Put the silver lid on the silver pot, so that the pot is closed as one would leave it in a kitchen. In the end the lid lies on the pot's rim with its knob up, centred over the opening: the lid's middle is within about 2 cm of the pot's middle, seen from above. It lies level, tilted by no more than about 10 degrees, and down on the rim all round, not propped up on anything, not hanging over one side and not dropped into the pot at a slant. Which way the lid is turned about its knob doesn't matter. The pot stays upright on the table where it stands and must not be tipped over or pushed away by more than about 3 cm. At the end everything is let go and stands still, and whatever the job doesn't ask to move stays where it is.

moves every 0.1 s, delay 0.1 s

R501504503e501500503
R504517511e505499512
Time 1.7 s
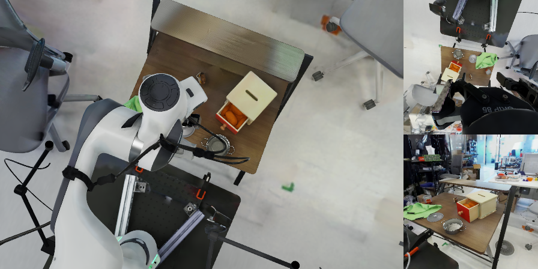C583 R485725287499600503402498519087e443651173

R509536523e511499526
R514561536500501499500e518499543
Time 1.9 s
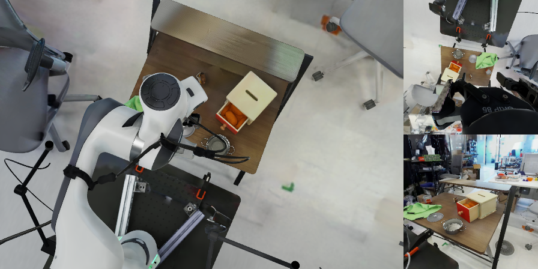C583 R485727288499600503402498520087e443651174

R517585544e524502559
R518607548498501499500e530507573
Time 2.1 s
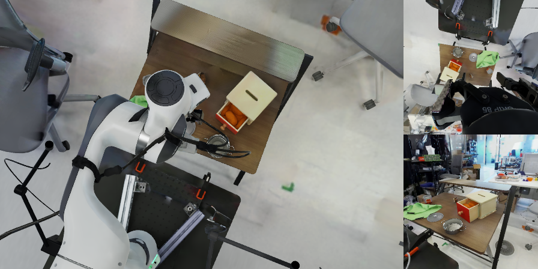C583 R487735293499600504402498520087e445651179

R516624546497501499500e533514583
R513635541497501498500e534522589
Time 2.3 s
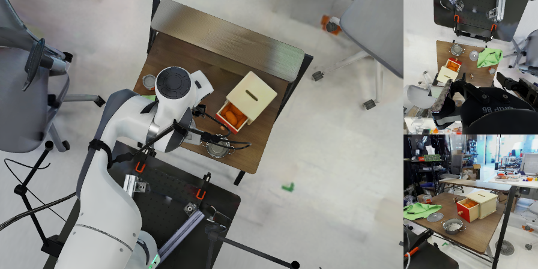C583 R490750299499600503402498520087e449652189

R510598527498501498500e525519565
R506601520e523525564
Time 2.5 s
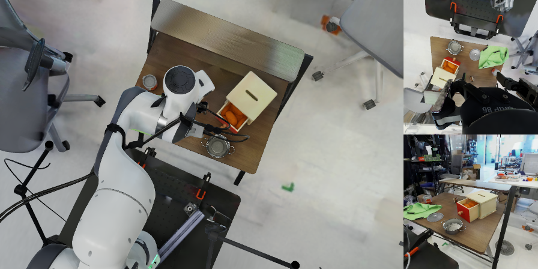C583 R491765304498600502402498520087e453653199

R503603513e522531562
R499615505500500497500e522539565
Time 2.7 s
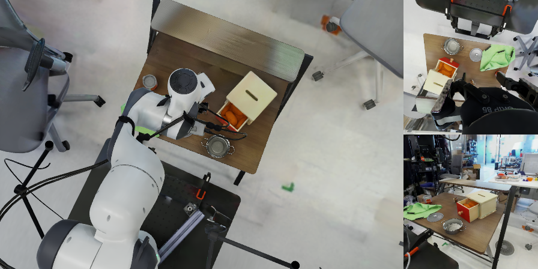C583 R491785307498600501402498520087e458658211

R494622495e522546567
R491617488e520549563
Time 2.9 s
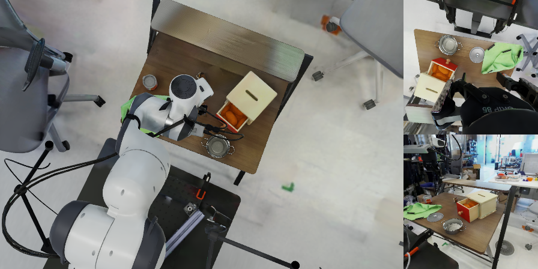C583 R491802308499600501402499520087e461663220

R490601486e516547553
R492577486500500499500e511539540
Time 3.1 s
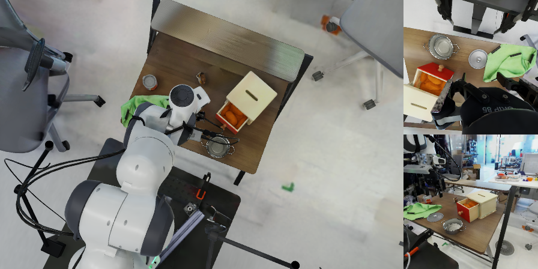C583 R489820305499600500402499519087e464670229

R496549491e506527525
R500523497e502513512
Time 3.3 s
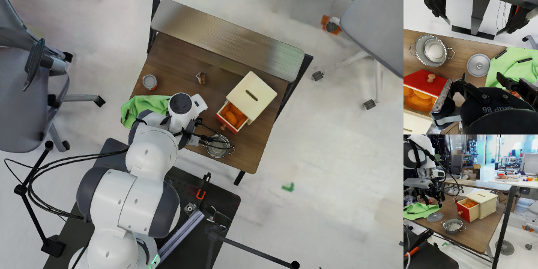C583 R487833302499600499402499519087e466677236

R503505502
R504496504
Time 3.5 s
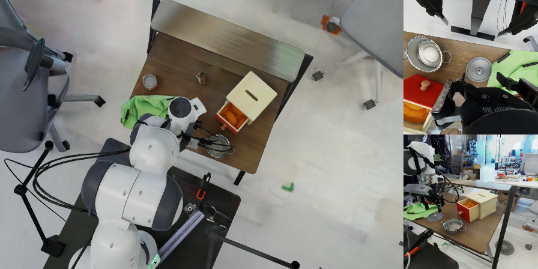C583 R486838301498600499402499519087e467679238

R504495504
R503496502
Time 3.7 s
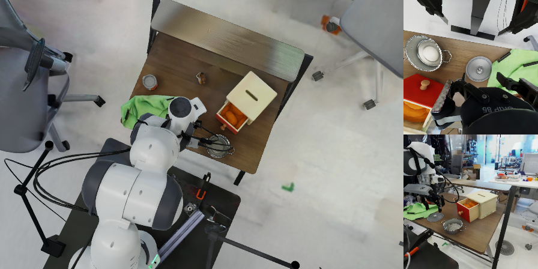C583 R487838302499600500402499519087e467680238

R502496501
R501497500
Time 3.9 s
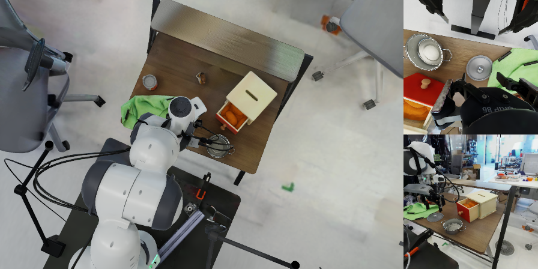C583 R487837302499600500402499519087e467680238

R501497499
R500497499
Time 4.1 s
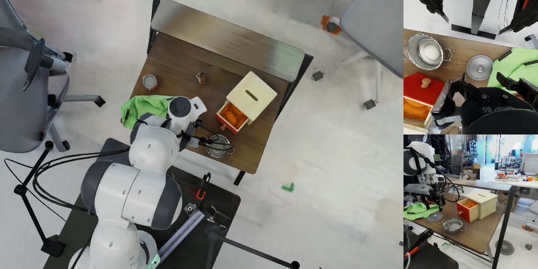C583 R487837303500600500402500519087e467680238

R500497498
R500498498
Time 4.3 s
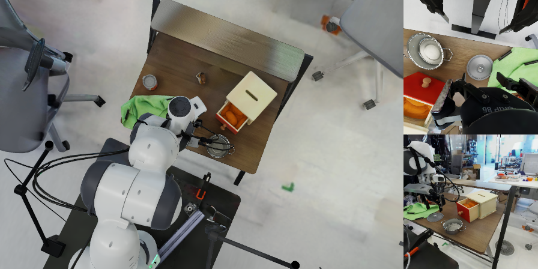C583 R487837303500600500402500519087e467679238

R499499497
R499500497
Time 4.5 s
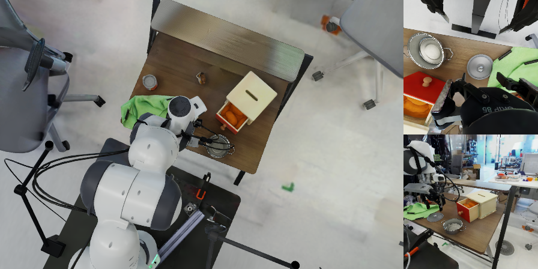C583 R487837303500600500402500519087e467679238

R499500497
R499500498
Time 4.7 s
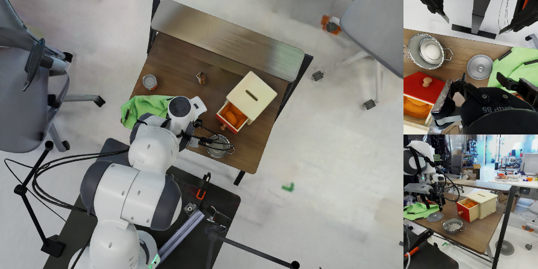C583 R487837303500600500402500519087e467679238

hold
hold
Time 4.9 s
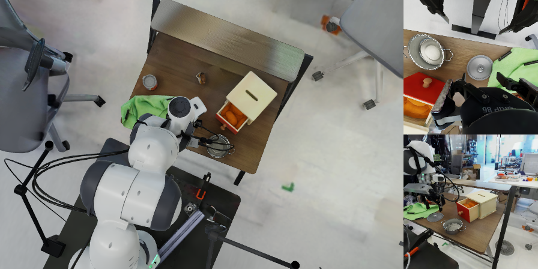C583 R487837302500600500402500519087e467679238

hold
hold
R499506500500500500460
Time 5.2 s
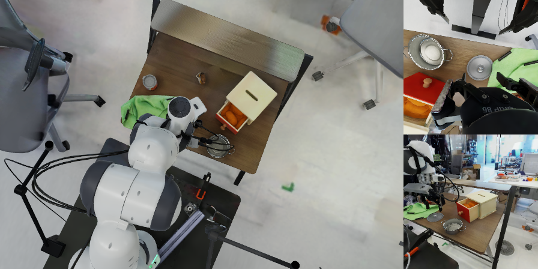C583 R487837302500600500402500519087e467679238

R499511499500500500460
R498515499500500500460
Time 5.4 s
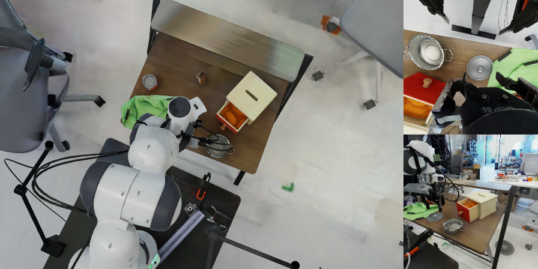C583 R487837302500600500402500519079e467679238

R498517501500500500464
R498519502500500500473
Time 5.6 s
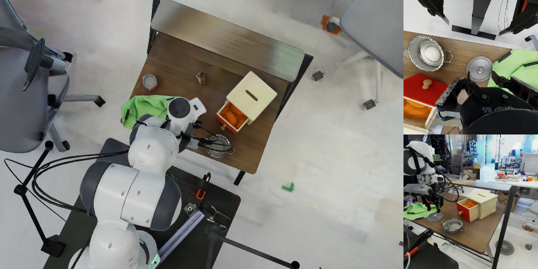C583 R487837301500600500402500519059e467679238

R499518503500500500483
R500518504501500500493
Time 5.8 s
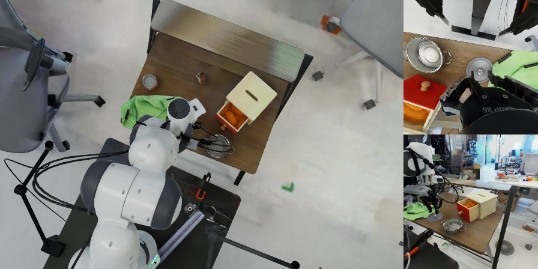C583 R486839301500600499402500519041e467680239

R501519506
R502518506
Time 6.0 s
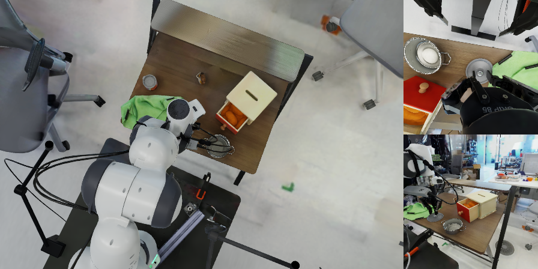C583 R486840300500600499402500519037e467681239

R502516506
R502514507
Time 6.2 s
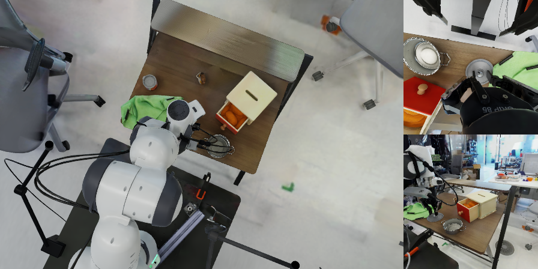C583 R486841300500600500402500519037e467681240

R503511507
R503510508
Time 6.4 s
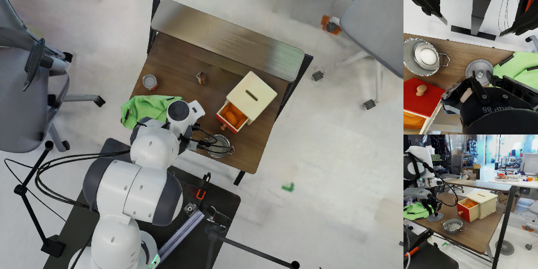C583 R486842300500600500402500519037e467682240

R503510508
R503510508
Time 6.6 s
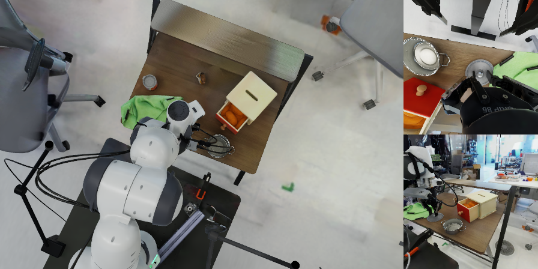C583 R486842300500600500402500519037e467682240

R502510506
R502508504
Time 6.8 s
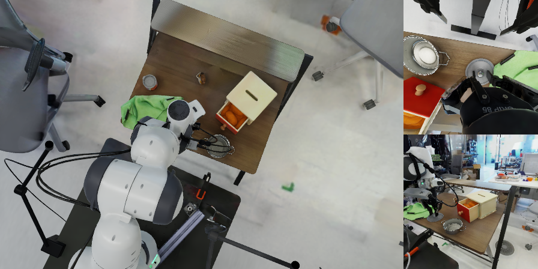C583 R486843301500600500402500519037e467683241

R501505502
hold
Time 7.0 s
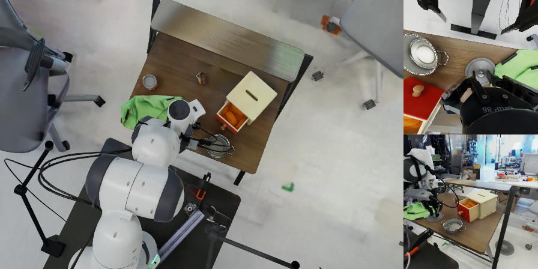C583 R486844302500600500402500519037e468684242

hold
R500497500
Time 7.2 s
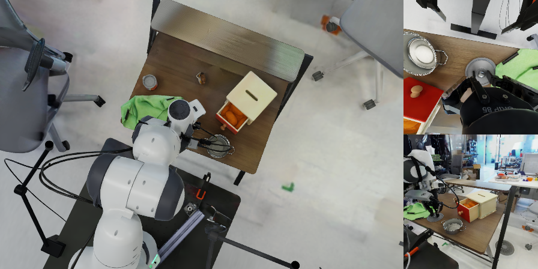C583 R486845302500600500402500519037e468685242

R500497499
R500497499
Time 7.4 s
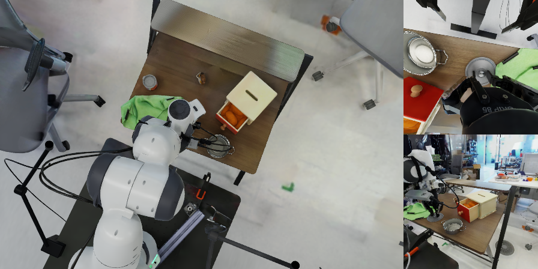C583 R487845302500600500402500519037e468685242

R500497498
R500497498
R500497498
R500497498
R499497498
R499497498499500500462
R499498498499500500462
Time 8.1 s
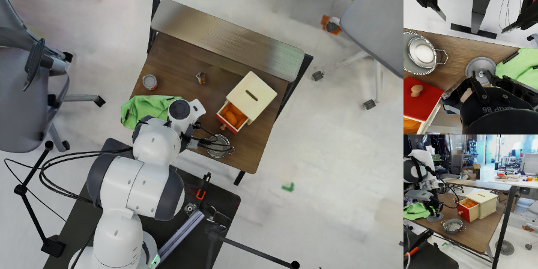C583 R487845302500600500402500519036e468685242

R499498498499500500465
R499499497499500500475
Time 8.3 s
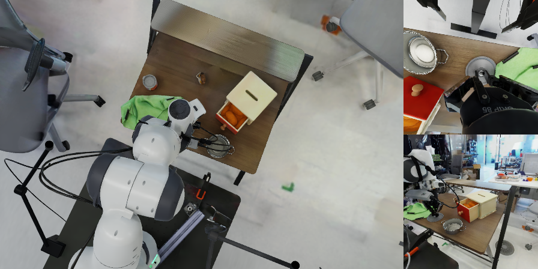C583 R487844302500600501402500519021e468685242

R499499497499500500483
R499499498499500500483
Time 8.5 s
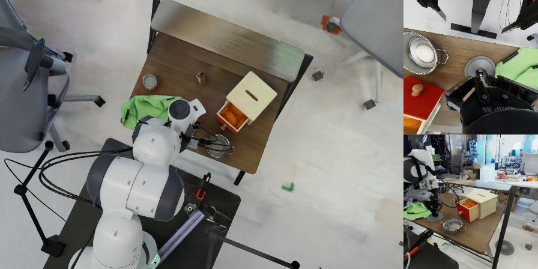C583 R487844302500600500402500519017e468685242

R499499499499500500483
hold
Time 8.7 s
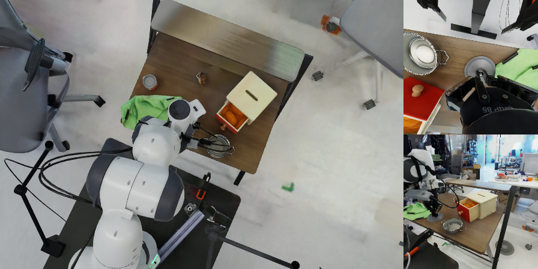C583 R487844302500600500402500520017e468684242

hold
hold
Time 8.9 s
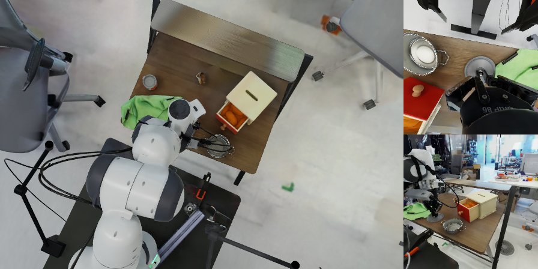C583 R487844302500600500402500520017e468684242

hold
R504490499
R509480497
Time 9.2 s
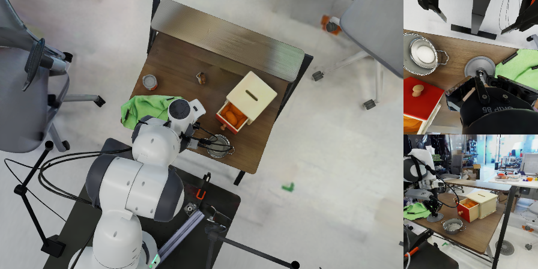C583 R486844302500600500402500519017e468684242

R517463492
R523449487
